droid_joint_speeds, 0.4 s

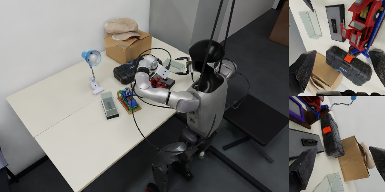R joints -19 -66 25 32 -10 -62 -7, 319 -209 126, 71 70 -7, 33 -24 91, 82. L joints -101 49 -75 11 3 -30 -54, 324 -21 182, 20 -52 -83, -4 84 -54, 82. Camera -321 718 961, 50 -50 -71, -70 -71 0

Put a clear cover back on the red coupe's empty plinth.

[0.22, -0.08, 0.14, -0.28, 0.83, 0.42, 0.28, 0.00, 0.00, 0.00, 0.00, -0.01, 0.00, 0.00, 0.00, 0.00]
